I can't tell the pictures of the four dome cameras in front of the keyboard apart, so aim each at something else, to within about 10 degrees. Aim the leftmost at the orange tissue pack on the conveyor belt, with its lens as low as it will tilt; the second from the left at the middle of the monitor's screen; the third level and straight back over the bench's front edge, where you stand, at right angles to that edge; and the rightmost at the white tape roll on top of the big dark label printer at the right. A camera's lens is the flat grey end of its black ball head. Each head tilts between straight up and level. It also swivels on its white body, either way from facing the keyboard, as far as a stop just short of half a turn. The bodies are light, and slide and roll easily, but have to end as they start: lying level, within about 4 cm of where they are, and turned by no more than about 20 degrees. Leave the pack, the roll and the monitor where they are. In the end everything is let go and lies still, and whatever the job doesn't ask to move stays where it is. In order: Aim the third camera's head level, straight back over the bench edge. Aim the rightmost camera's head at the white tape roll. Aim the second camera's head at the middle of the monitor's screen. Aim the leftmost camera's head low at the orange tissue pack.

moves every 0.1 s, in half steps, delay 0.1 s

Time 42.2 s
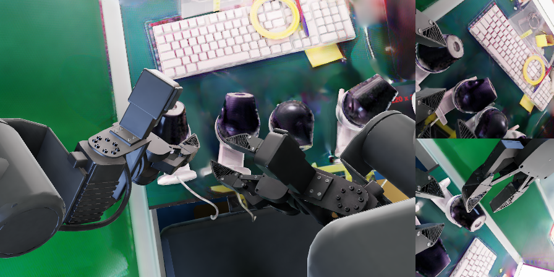C580 R504659271435567535551504586035e604583298 L486661283529587539583497445067e419538235

R444562470517448530484 L479522546479484515511e546488565
R441560479513452529484 L482518536477484514506
R436556484509456527486 L488512530476484512500
R434552492505472520488 L493508519476484512500
R432548498503484513491e463562485 L497504512478486511500
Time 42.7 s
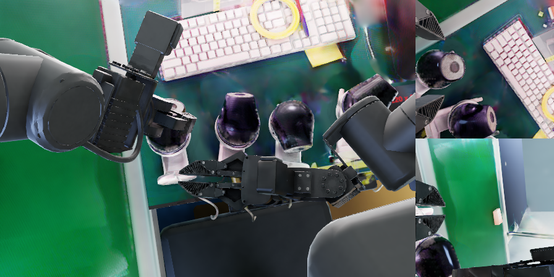C580 R487672263409541506507501600011e602595296 L481666291513597521592496461081e432534250

R437532497500492506493 L498500506481488507500
R448526502 L498500506484490506500
R466516497 L498500506490494506500
R480512498e499526489 L499500504495496505500
R492510500e509518490
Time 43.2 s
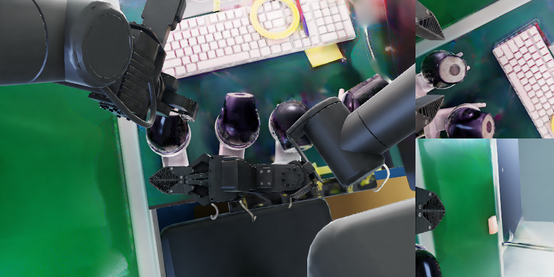C580 R474678262407537501501501600000e593604293 L481666292506599508595496470081e441533257

R499504504
R501504502
R501504502
R501504502
R501504502
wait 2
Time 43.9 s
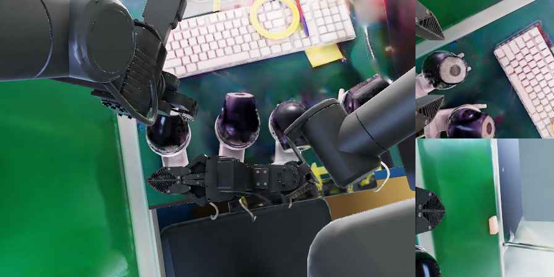C580 R473679263407537501502501600000e594606292 L481666292505600507596497471081e442533258

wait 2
R506508502 L504520501501504498500
R510514503502498501500 L509542505501510496500
R512518501 L510552501499508496500
R512520501 L508552500499506498500
R510516501e517516490 L506540500
R508510500e517514490 L504530499
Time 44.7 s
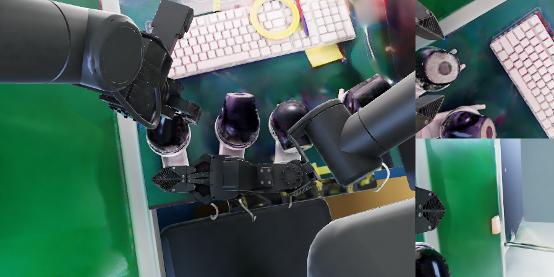C580 R475682263407537501501500600000e596608291 L483676293508599507594495465081e442539263

R506512502 L500514500500500500492
R506518500 L500504500500500500492
R511524499 L500500500500500500484
R513530497 L500500500500500500484
R513528499 L496500501498488499484
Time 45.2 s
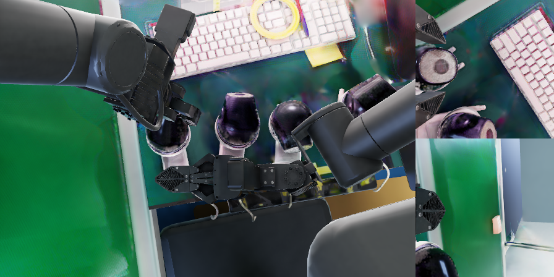C580 R476684263406535501501500600000e598611289 L483678293508599507593495465069e443542264

R513526499502500494500 L493500502498478501484
R513526499502500492500e510510493 L491500504495466503484
R513526499500500492500e512510493 L489502503493456504484
R513526499500502494500 L487504503493452502492e471522492
R513526499500502494500 L487504501493452502492e460528487
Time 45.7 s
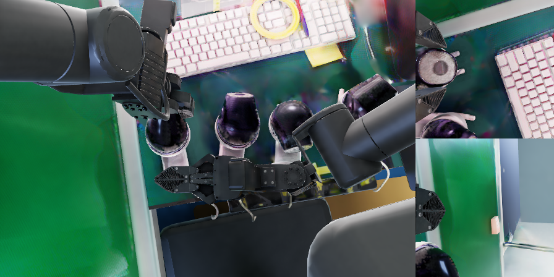C580 R476684263406534501501500600000e599613288 L481679294503600504600497493061e441543264

R513526499500500494500 L488502499494452500492
R513526499500500494500 L490502499494452500490
R515526500500500492500 L488502497494452500490e452538478
R515526500500500492500 L488502497494452500490e422574459
R513526499500500494500 L491502493493450496490
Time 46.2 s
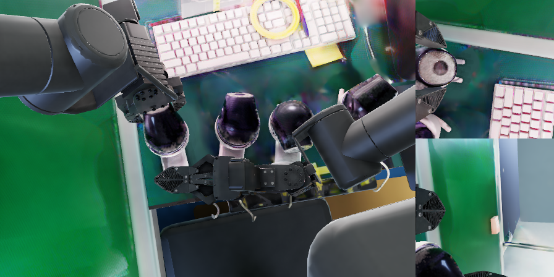C580 R476684263406534501501500600000e599613288 L476679294499600499593501537061e431552260

R513526499502500494500 L496502493493450496490
R512526501502500492500 L498502493495450496490e441600444
R512526501500500492500 L498502491495450495490
R513526499500500492500e508506494 L499502489495450495490
R515524500500500494500e510506494 L499502489495452495490
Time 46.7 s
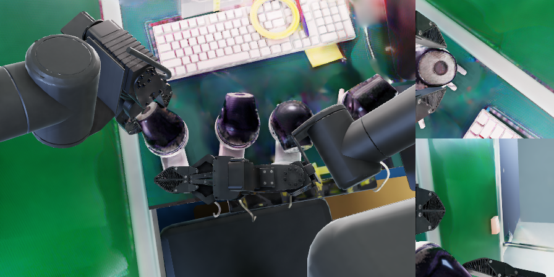C580 R476684263406534501501500600000e599613288 L473680292502600493566504575061e415574247

R515524500500502494500 L499502487495452495490
R513524499500502494500 L497502487495450495490
R513524499500500494500 L498502485497450495490
R513524499500500494500 L498502485497452495490
R513524499500500494500 L496506484497452495490
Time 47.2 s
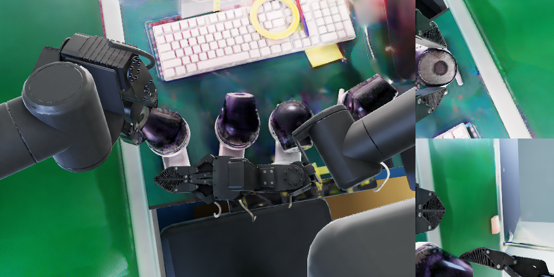C580 R476684263406534501501500600000e600614287 L471680288508599491527506596060e412589237

R511524499500500494500 L492512483497450495490
R511524499502500494500 L492520485499460498490
R513524499502500494500 L489528489501472498490
R513524499500500494500 L492530492501486498490
R513524499500500494500 L494530492
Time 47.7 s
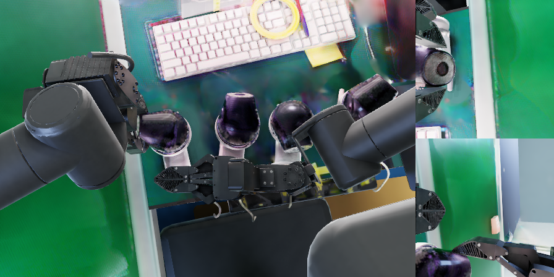C580 R476684263406534501501499600000e600614287 L469683285514599493493508599061e412600231

R513524499500500494500 L497526495e506528485
R513524499500500494500 L499522496e509532484
R507508498500500494500 L502516494
R499490498500500494500 L503508497
R492472498 L503506497
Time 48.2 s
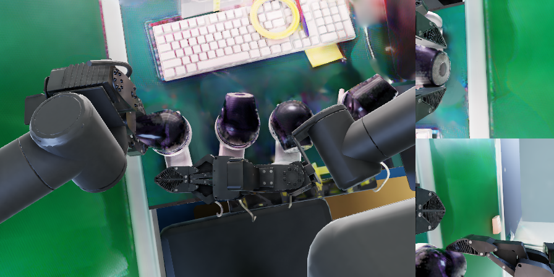C580 R476685263407536501501500600000e600613288 L468687285514599494492507599060e413605228

R484456500e503482511 L504506495e508524488
R487468503e505490505 L502504494e508522488
R495486503 L504506495
L501504496
L499502496
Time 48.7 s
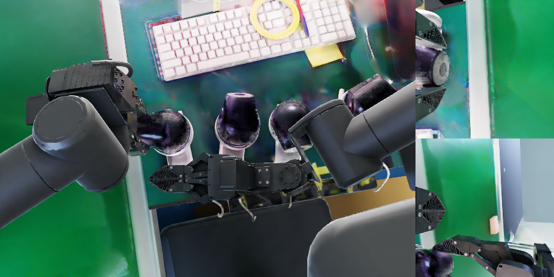C580 R474680263407537501501500600000e600610289 L468688285514599494492507599059e414607227

L499502496
L499502496
L499502496
L499502496
L499502496
L499502496
L499502496
L499502496
L499502496
R507490498 L504500495498494508490
R514482496 L506496493494488515490
R527464493 L510496494495494509519
R540450490 L507498498499500502519
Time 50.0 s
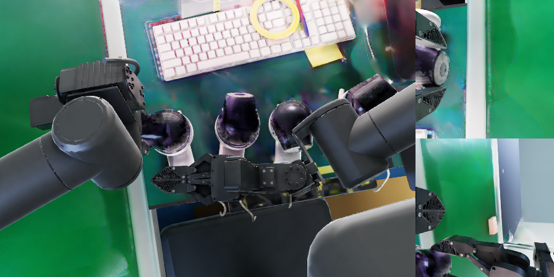C580 R476677262407537501501500600000e603608290 L469688284509599492487509599061e416608231

R549448487502500501514 L501474502500500500515
R556452487502500501506 L500448506502498501506
R564462485501500498514 L497412510504502501500
R568468486501500498510 L494388507504506501500
R571478485500500500521 L470384502512522503511
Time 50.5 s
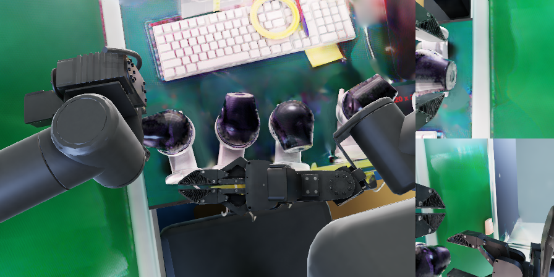C580 R490665259407537501501500600010e616599290 L470676282508599489488511599077e414603231

R573484485500502500516 L451394490513536506511
R575488486499502498524 L423420472513540506519e449408399
R571486485498500499517 L406440465515540506513e457402365
R552490492500500500524 L412458471512532508519
R537496496501502498517 L431470479510528507513
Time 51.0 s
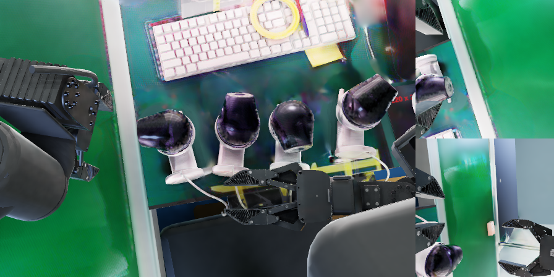C580 R508660254407537501501500600040e632592284 L455657275504600496521503598097e404583213

R517498499500502500511 L459482491507514506509
R504500499 L476488504504502507500
L490492507503502505500
L490492507503502505500
L490492507503502505500
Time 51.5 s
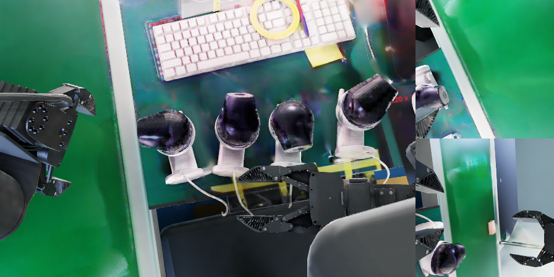C580 R511660254407537501501500600053e636590282 L449655272503600499529500596108e404577202

L490494507502502507500
L493498502
hold
hold
hold
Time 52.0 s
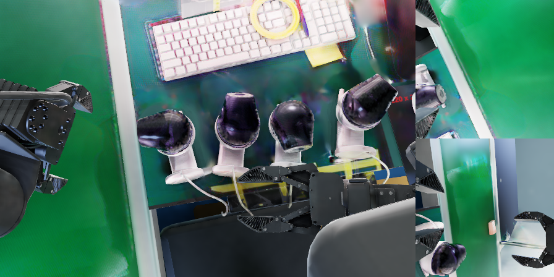C580 R511660254407537501501500600053e636590282 L448654273500600500529500596108e404577203

hold
hold
hold
hold
hold
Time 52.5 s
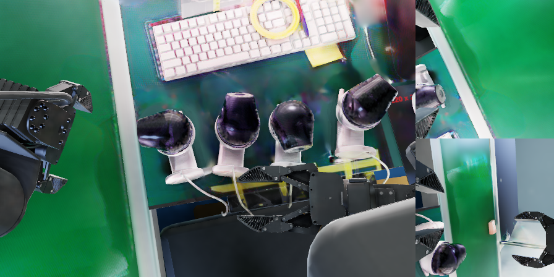C580 R511660254407537501502500600053e636590282 L448654273500600500530500595108e404577203

hold
hold
hold
hold
hold
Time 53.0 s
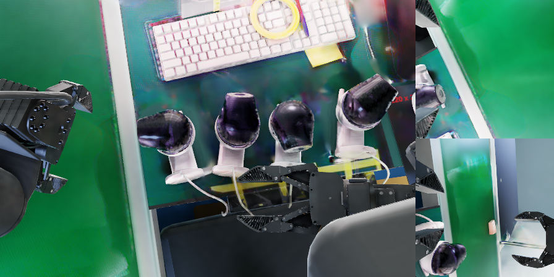C580 R511660254407537501502500600053e636590282 L448654273500600500530500595108e404577203

hold
hold
hold
hold
hold
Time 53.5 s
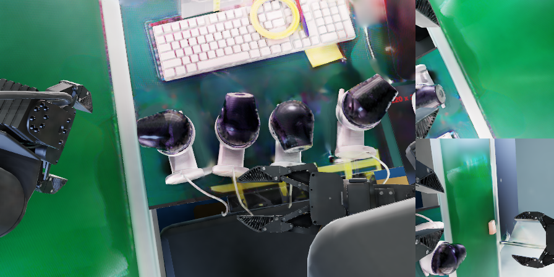C580 R511660254407537501502500600053e636590282 L448654273500600500530500595108e404577203

done
